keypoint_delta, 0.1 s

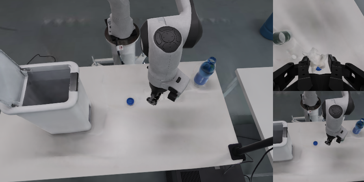R 91 645 316, 4 100 0, -56 2 -83, 39. Camera 881, 1 88 47, 100 -1 0

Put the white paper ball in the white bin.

R432433498476502463508499540
